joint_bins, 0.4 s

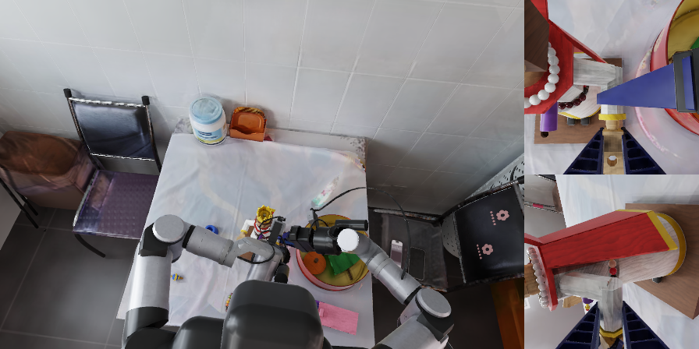R joints -50 -57 56 -90 -122 39 -70, 406 -41 145, 20 80 -56, -13 -54 -83, 21. L joints -84 32 -81 -114 44 84 -5, 372 -31 149, 52 -12 -85, -23 -97 0, 17. Camera 28 0 1264, 49 3 -87, 11 -99 2

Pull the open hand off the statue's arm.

128 128 128 128 128 128 128 0 128 126 129 127 132 133 125 0
